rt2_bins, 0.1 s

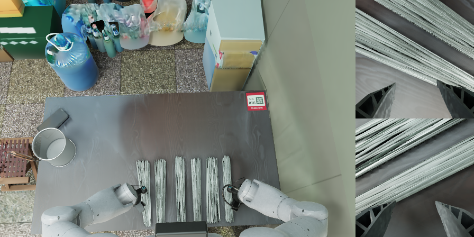R 213 -271 44, 5 10 -99, 87 -50 -1, 52. L 222 187 45, 9 -14 -99, -83 -56 0, 53. Camera 65 9 1571, 34 -1 -94, -4 -100 0

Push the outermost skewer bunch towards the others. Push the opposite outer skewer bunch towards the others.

0 131 127 128 126 128 135 97 130 129 128 129 129 120 91
